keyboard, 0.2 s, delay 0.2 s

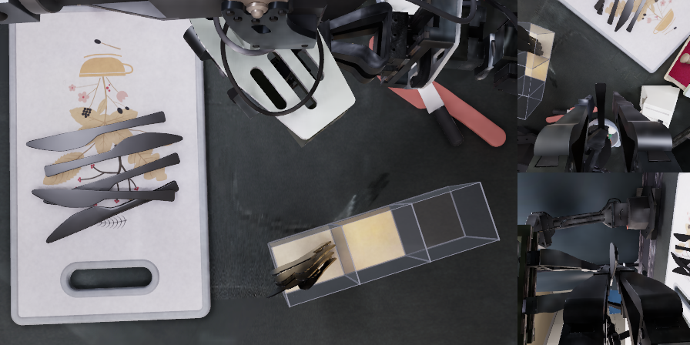R 48 489 147, -99 0 13, 0 100 -1, 3. L -4 468 109, 0 100 0, -62 0 78, 20. Camera 709, 2 100 7, 100 -2 0

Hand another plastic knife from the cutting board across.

R> x3 L> a23 f16 s5
